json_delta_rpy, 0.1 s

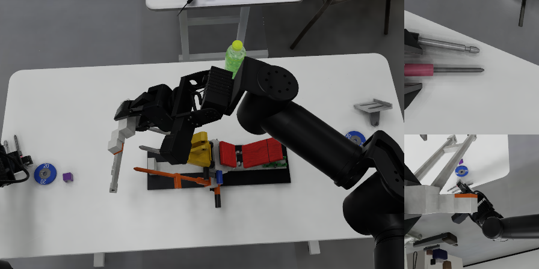R 498 161 349, 6 85 -53, 30 49 82, 28. L 523 521 19, 33 11 -94, 31 -95 -1, 37. Camera 154 25 1107, 37 -2 -93, -6 -100 0

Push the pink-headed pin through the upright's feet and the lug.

{"right": {"grip": 0.00}, "left": {"position": {"x": 0.1, "y": -0.1, "z": 0.7}, "grip": 0.00}}
